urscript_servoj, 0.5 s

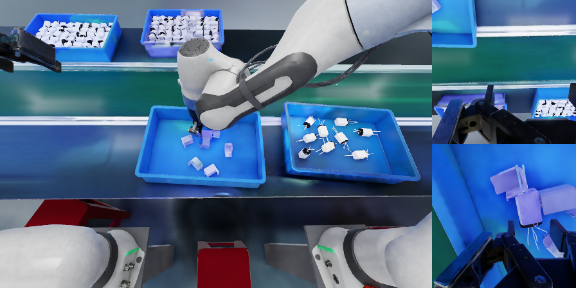R joints 6 37 41 -115 -37 139 -1, 412 91 46, 0 0 -100, -94 33 0, 46. L joints 5 -62 6 -160 2 125 8, 344 399 387, 44 2 -90, -1 100 2, 88. Camera 35 52 655, 46 -2 -89, -1 -100 2
servoj([0.1099, 0.6450, 0.7116, -2.0054, -0.6388, 2.4252, -0.0106]) # right
rq_move(121) # right
servoj([0.0903, -1.0807, 0.0984, -2.7960, 0.0417, 2.1806, 0.1353]) # left
rq_move(1) # left

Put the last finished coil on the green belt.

servoj([0.1513, 0.6843, 0.6605, -1.9921, -0.6609, 2.4611, 0.0191]) # right
